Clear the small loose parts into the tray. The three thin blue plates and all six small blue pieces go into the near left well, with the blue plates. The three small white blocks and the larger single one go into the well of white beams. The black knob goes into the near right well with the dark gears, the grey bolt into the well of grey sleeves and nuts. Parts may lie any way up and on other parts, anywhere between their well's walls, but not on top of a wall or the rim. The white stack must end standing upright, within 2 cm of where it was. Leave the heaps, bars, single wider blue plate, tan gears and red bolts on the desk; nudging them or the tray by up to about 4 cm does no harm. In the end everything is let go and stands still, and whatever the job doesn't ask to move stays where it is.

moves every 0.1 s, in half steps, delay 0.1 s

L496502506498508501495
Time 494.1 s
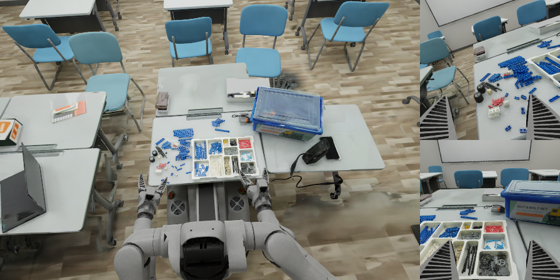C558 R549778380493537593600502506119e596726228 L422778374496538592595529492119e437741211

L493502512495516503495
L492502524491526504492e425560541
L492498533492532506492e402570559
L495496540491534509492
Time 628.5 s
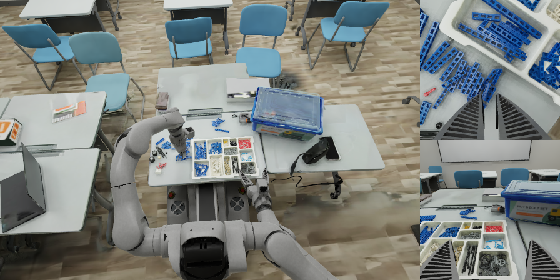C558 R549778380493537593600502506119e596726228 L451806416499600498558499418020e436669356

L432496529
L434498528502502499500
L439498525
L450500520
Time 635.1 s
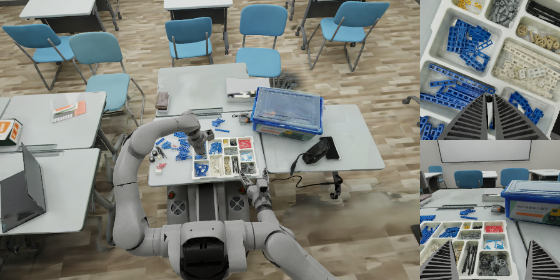C558 R549778380493537593600502506119e596726228 L486805414512599504544498410009e440669356

L573504476500504496500
L545504482
L547504486499502498500
L562502485500502496500
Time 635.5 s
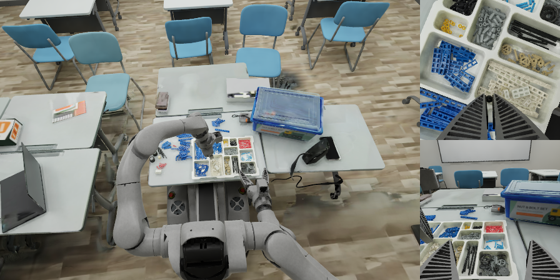C558 R549778380493537593600502506119e596726228 L497805411514599505542498409009e443670356

L576502478500504496500
L548502485
L550502484501504497500
L563502483503504496500
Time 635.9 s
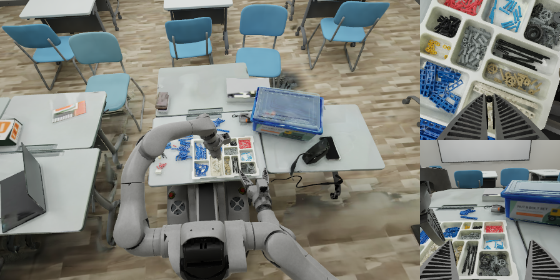C558 R549778380493537593600502506119e596726228 L508805409516599505540498408009e449672356

L576502478500504496500
L551502486
L550502484500502496500
L564500480500504496500e523518497
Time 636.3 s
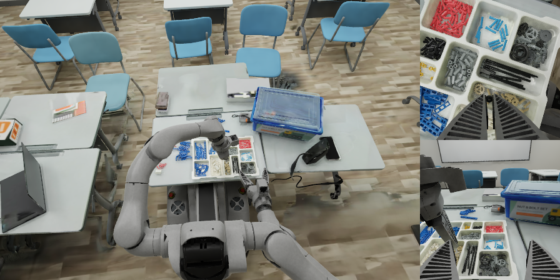C558 R549778380493537593600502506119e596726228 L520805406518598506538498408009e456674355

L577500480500504496500
L545506487
L547504486501504497500
L557502485
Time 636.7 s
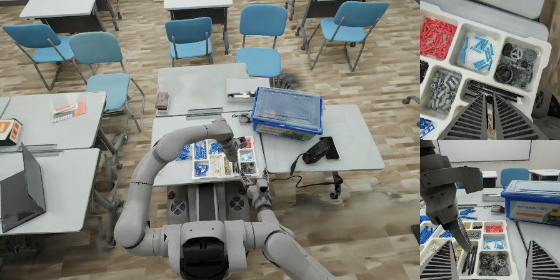C558 R549778380493537593600502506119e596726228 L531805404521598506536498407009e461677354

L564502484503504496500
L547502486e520520495
L537504489501502497500e513520498
L527510491
